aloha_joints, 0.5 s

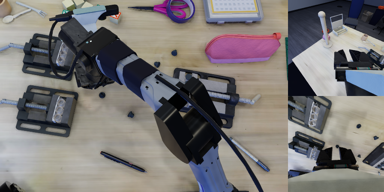R joints 44 126 104 -60 1 28, 334 73 54, 12 9 -99, 27 -96 -6, 32. L joints 44 27 24 -18 5 1, 207 427 208, 72 60 -34, 64 -77 1, 32. Camera 8 -2 859, 33 -7 -94, -1 -100 7
[0.775, 0.463, 0.413, -0.306, 0.084, 0.015, 0.34, 0.760, 2.199, 1.821, -1.052, 0.011, 0.493, 0.33]

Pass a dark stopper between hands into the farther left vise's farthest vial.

[0.775, 0.463, 0.413, -0.306, 0.084, 0.015, 0.33, 0.762, 2.228, 1.836, -1.118, -0.001, 0.504, 0.33]
